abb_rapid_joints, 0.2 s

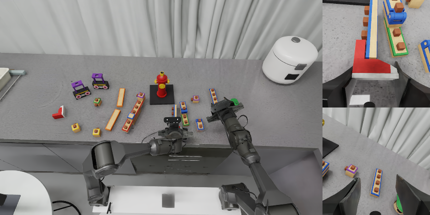R joints 7 60 -40 -1 2 -24, 351 -244 172, 94 12 -32, 26 -87 42, 54. L joints -69 104 -78 46 54 -92, 272 -56 41, 65 -9 -75, -5 -100 8, 58. Camera -145 11 870, 55 1 -83, 3 -100 0
T_ROB_R: MoveAbsJ [7.4,60.0,-39.6,-1.3,2.0,-23.9], vmax, fine, tool0;
T_ROB_R: g_MoveTo 54.2;
T_ROB_L: MoveAbsJ [-69.4,104.1,-77.9,46.2,54.2,-91.8], vmax, fine, tool0;
T_ROB_L: g_MoveTo 57.6;

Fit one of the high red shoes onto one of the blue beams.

T_ROB_R: g_MoveTo 55.8;
T_ROB_L: MoveAbsJ [-69.7,105.8,-77.2,47.8,56.2,-92.0], vmax, fine, tool0;
T_ROB_L: g_MoveTo 17.1;
